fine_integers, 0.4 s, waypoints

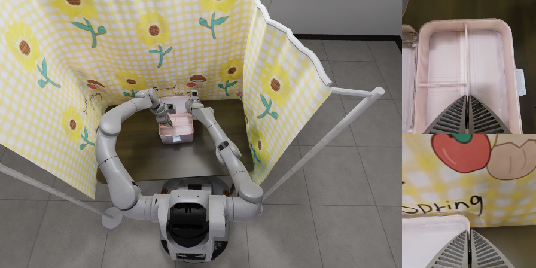R 802 43 111, 71 16 -68, 11 -99 -13, 2. L 593 163 122, 3 -25 -97, -100 -10 0, 2. Camera -155 -40 1425, 47 0 -88, 2 -100 1
80161,4286,11115,-27462,-724,-11659,221,59301,16316,12221,21893,-19867,2867,181

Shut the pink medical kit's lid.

79456,4061,13116,-27596,-998,-11350,0,58365,15983,12194,21872,-19865,2828,0
